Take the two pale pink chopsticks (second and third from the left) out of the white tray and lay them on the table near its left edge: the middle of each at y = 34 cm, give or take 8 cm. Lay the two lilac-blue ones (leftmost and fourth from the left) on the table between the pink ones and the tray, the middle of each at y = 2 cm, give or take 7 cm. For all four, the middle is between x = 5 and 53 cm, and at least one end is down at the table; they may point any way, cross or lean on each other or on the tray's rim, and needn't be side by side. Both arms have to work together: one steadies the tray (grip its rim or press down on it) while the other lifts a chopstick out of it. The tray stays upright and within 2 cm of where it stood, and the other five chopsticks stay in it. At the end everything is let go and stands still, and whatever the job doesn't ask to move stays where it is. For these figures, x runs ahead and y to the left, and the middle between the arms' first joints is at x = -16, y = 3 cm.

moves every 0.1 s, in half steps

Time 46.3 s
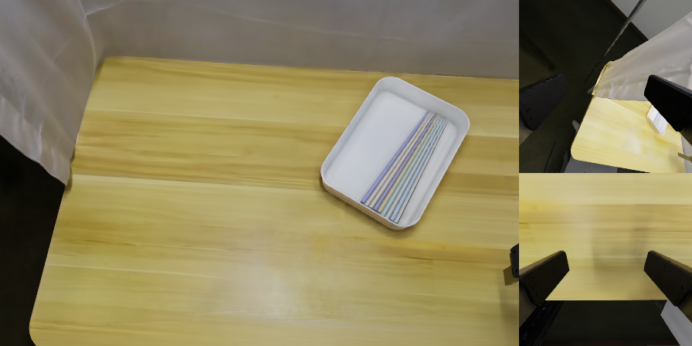C565 R610696294501600501600499493086e635669258 L386627321512565575585454526086e347634276

R492502509500502500500e493500507
R469510527500510502500e474504520 L496496499
R438514558501518504500e448504541 L496496499
R411516583504524503500e424500557
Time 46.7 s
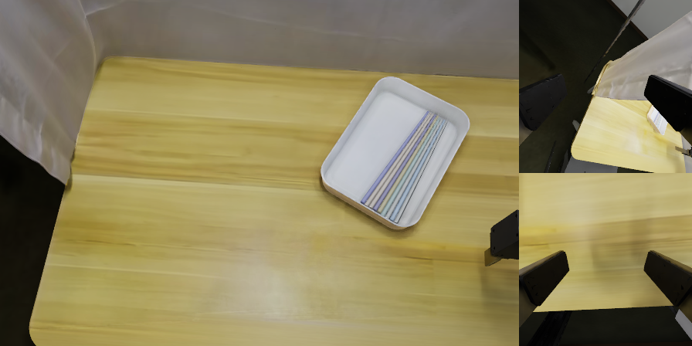C565 R604698301500600503599501484086e630669262 L386627321512565575585454526086e347634276

R388514597506530499500e404492568 L496498501
R375508605509532494500e388482569
R368498606516530489500e376470564
R369486602523526486500e372462554
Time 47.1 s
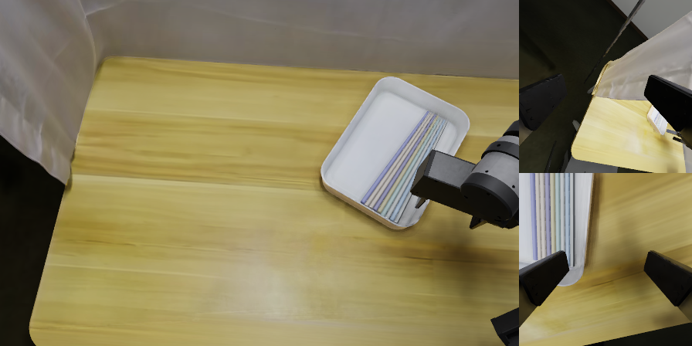C565 R579699323505599511592499461086e608665276 L386627321512565575585454526086e347634276

R375472593528524483500e374456542
R388462577530520483500e383452527
R407456562529514485500e402458514
R431462544525510488500e426466507
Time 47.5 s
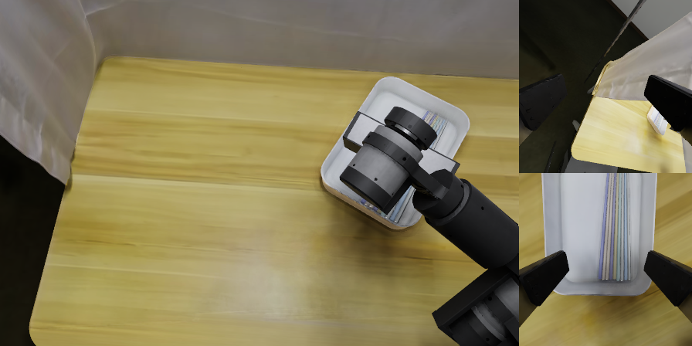C565 R554690342521593532584500445086e583655282 L386627321512565575585454526086e347634276

R457476523516506493500e457480502
R485494505505502497500e484492499
R496502497
R499504496
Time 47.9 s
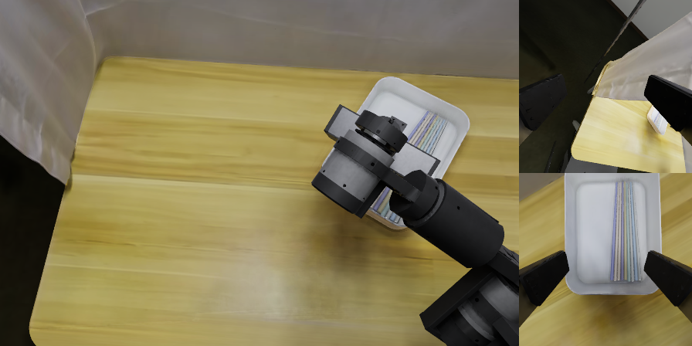C565 R550687345524590536583501444086e578653283 L386627321512565575585454526086e347635275

R501504496
R501506496
R501506496
R500504498
hold
L507506497500504502500e496506491
L522522490499516504500e483518468
L541538477497530506500e472530440
L556548464493538503500e466528420
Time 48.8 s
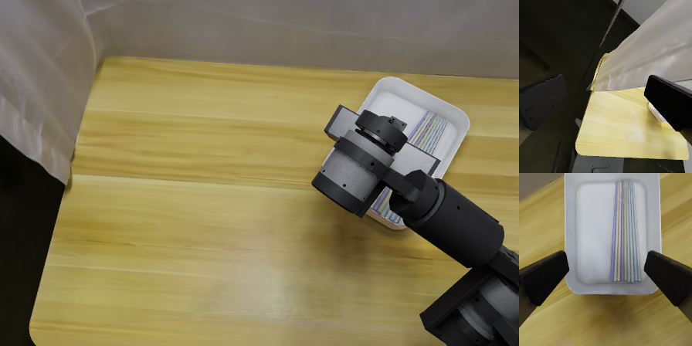C565 R551687345524590536583501444086e578653283 L392632318522566572589457513086e343638268

L562546452492538501500e465518414
L558538452492532501500e471506424
L539524467494520499500e482500452
L515510486498508500500e493502480
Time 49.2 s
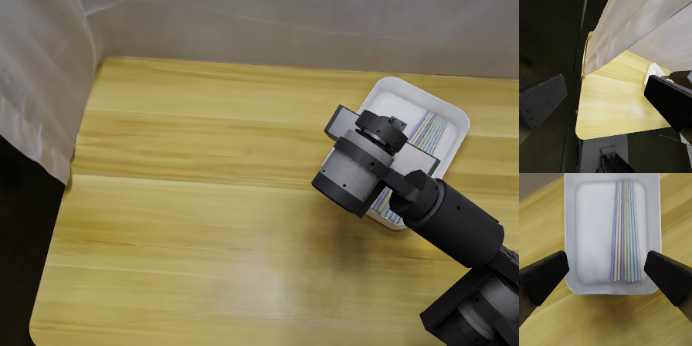C565 R551687345524590536583501444086e578653283 L402638310535569563590456497086e338640255

L503502496
hold
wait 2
L512504500497502495500e504504503
L544514502486504479500e510518512
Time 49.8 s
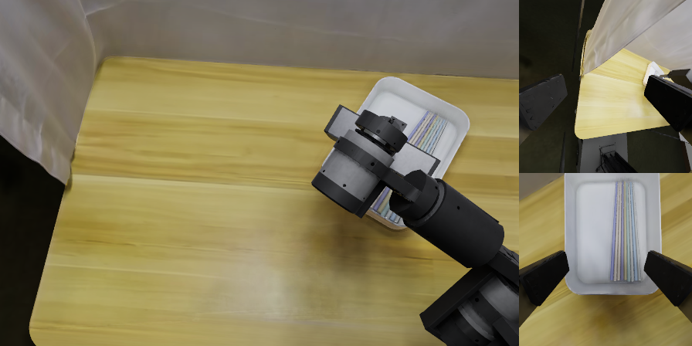C565 R551687345524590536583501444086e578653283 L405639309538569561588453497086e339641255

L589526504469508458500e522538524
L626532501454512439500e533556529
L649534495438510428500e546574527
L663532490421504420500e559584523
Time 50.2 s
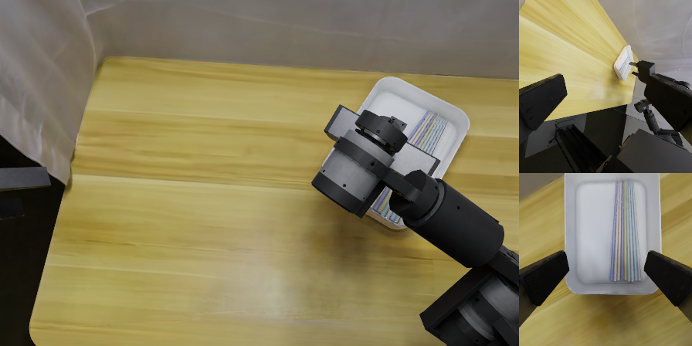C565 R551687345524590536583501444086e578653283 L432645309573561532558421519086e347654260

L667528490408498416500e569594511
L662528493395494418500e578600494
L653532498388492426500e585596481
L642542502386490436500e587588469
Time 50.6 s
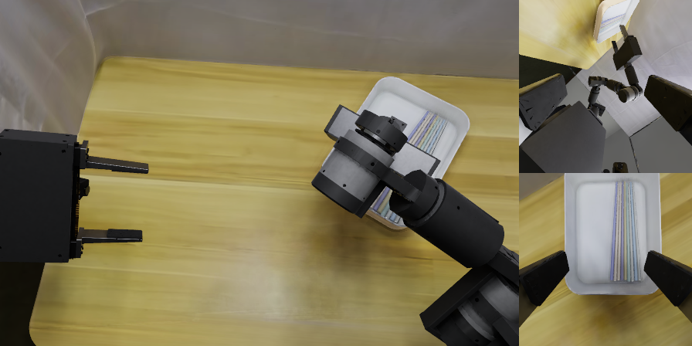C565 R551687345524590536583501444086e578653283 L465651308597523504510442581086e363673259

L630550504390488447500e583578456
L614558501400490457500e576564451
L594556495416492468500e566548453
L571546493435494478500e550534460
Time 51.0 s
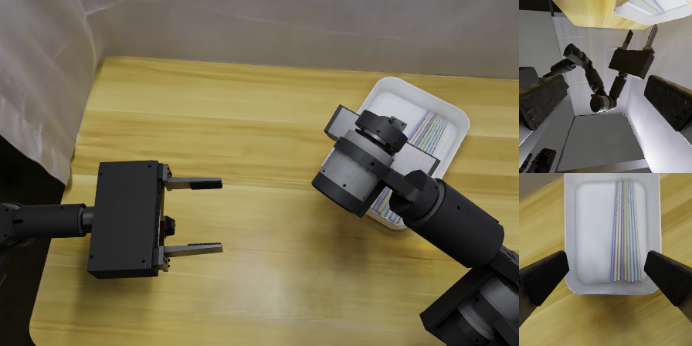C565 R551687345524590536583501444086e578653283 L486661308600498504496501600086e377685251

L542528494461496489500e529518475
L515512497487498495500e512506492
hold
hold
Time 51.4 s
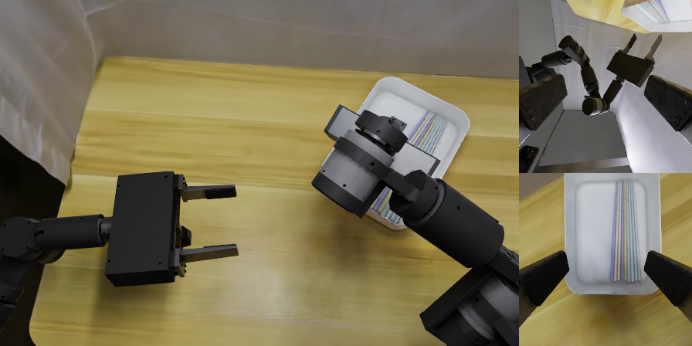C565 R551687345524590536583501444086e578653283 L491664308600493507494517598086e380687248

hold
hold
L505502507e502500509
L516508521506500501500e514500521
L531516540516498503500e530502538
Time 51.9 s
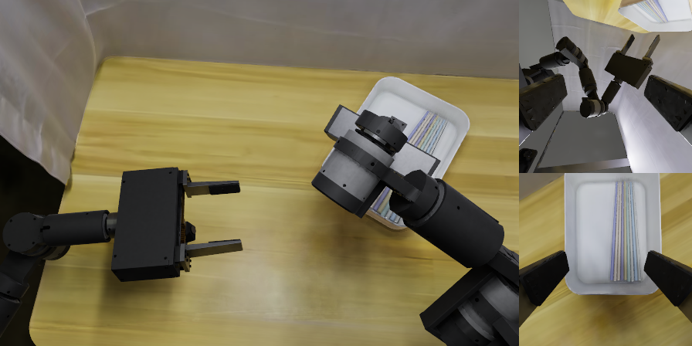C565 R551687345524590536583501444086e578653283 L493666311600494507494514599086e383687251

L548524558522498504500e541500552
L563530569525498507500e553494567
L576536573530498512500e561486576
L588542575538500515500e568478582
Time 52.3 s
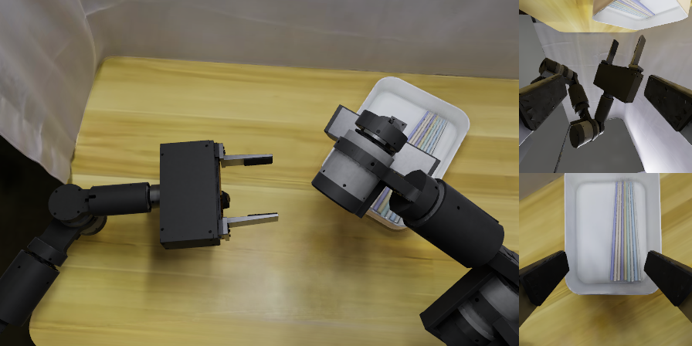C565 R551687345524590536583501444086e578653283 L505673324600498508492496600086e392686262

L592544574543502520500e574468585
L590544572546504525500e574458583
L583544570548504527500e573450579
L571540568550504528500e568446570
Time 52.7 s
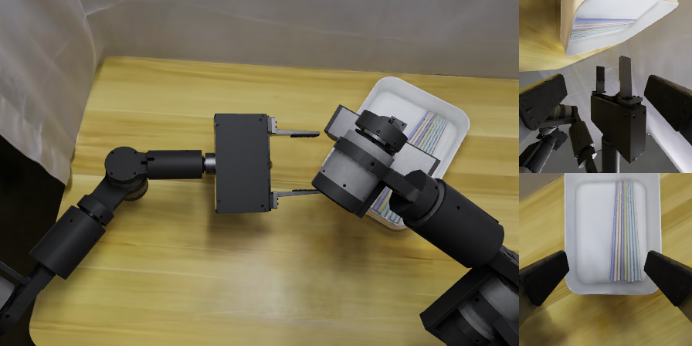C565 R551687345524590536583501444086e578653283 L523683339599513508497462592086e407678279

L557534566549506530500e564444559
L544526561544504528500e558446549
L531518554538504523500e546454537
L519512542529504518500e534464527
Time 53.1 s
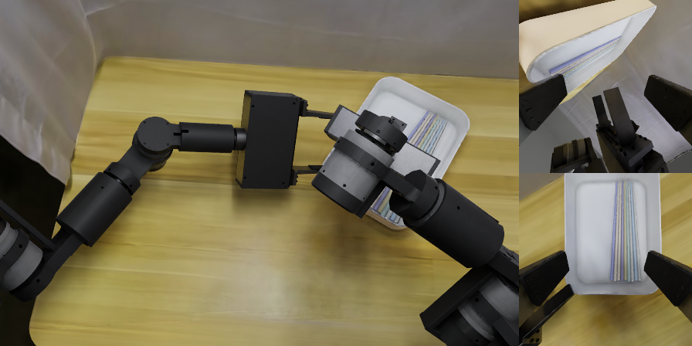C565 R551687345524590536583501444086e578653283 L533690352595529512511434575086e419667290

L510502524516502511500e520478514
L504500509508500503500e507492505
hold
hold
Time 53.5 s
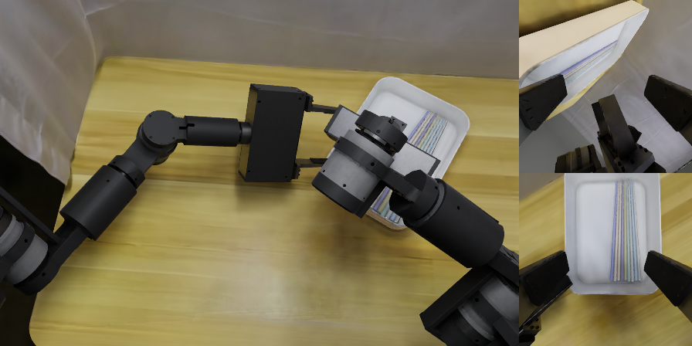C565 R551687345524590536583501444086e578653283 L534691355594532514514429569086e421665291

hold
hold
R498508498500500500490 L500504500500500500488
R499514496500502500490 L498508498500500500488
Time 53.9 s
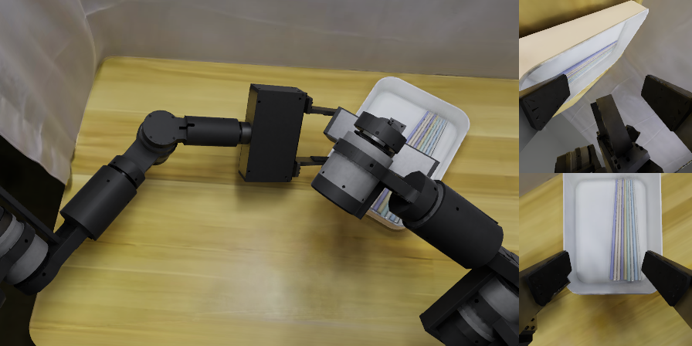C565 R550688344524590536583500444081e578653282 L534691356594532514514429569079e421665291

R499518496500502500485 L501510496500500500483
R499520496500502500488 L501512496500500500486
R499522496500502500485e516500503 L501510496500500500481
R499522496500502500488e519498506 L501510496500500500485
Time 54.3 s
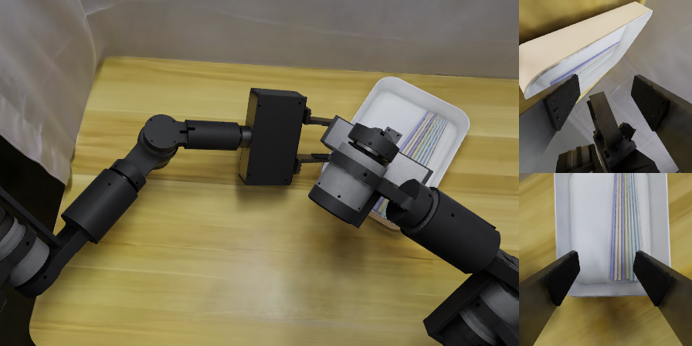C565 R550693343524591535582500442059e580655282 L534693355594532514514429569054e422666290

R501520496500502500484 L501512496500500500482e512508490
R499520496500504500487 L500512498500500500485e514508488
R499520496500504500485 L501512496500500500484
R499518496500502500489 L501510496500500500488
